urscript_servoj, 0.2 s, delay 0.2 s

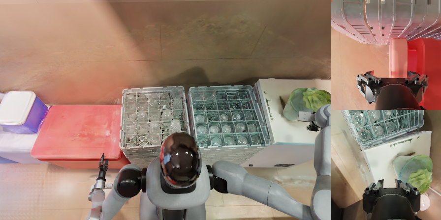R joints -21 -46 -12 96 19 2 -66, 256 -715 1044, 29 -41 -86, 88 -24 41, 37. L joints 91 -57 -32 -53 66 -22 -64, 265 505 520, 100 -4 -5, -5 1 -100, 101. Camera -115 50 1942, 47 -1 -88, -4 -100 -1
servoj([-0.3634, -0.8041, -0.2176, 1.6711, 0.3277, 0.0382, -1.1488]) # right
rq_move(161) # right
servoj([1.5909, -0.9959, -0.5541, -0.9271, 1.1565, -0.3860, -1.1202]) # left
rq_move(0) # left

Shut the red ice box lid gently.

servoj([-0.3776, -0.8141, -0.2203, 1.6708, 0.3397, 0.0427, -1.1362]) # right
rq_move(158) # right
servoj([1.4960, -1.0201, -0.5002, -0.7618, 1.1920, -0.4032, -1.1821]) # left
